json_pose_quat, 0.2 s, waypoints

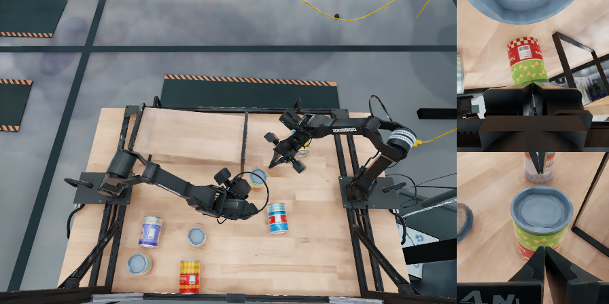R 82 -129 93, -51 63 -58, 78 63 0, 0. L 4 -31 92, 61 -55 -57, 76 61 21, 0. Camera -302 30 1035, 42 0 -91, 2 -100 0
{"right": {"position": [0.082, -0.129, 0.093], "rotation": [0.411, -0.382, -0.804, -0.197], "gripper": 0.000}, "left": {"position": [0.004, -0.031, 0.092], "rotation": [0.451, 0.426, 0.776, -0.110], "gripper": 0.000}}

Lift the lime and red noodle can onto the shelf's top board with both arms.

{"right": {"position": [0.078, -0.123, 0.069], "rotation": [0.379, -0.389, -0.820, -0.181]}, "left": {"position": [0.012, -0.037, 0.069], "rotation": [0.417, 0.433, 0.794, -0.093]}}
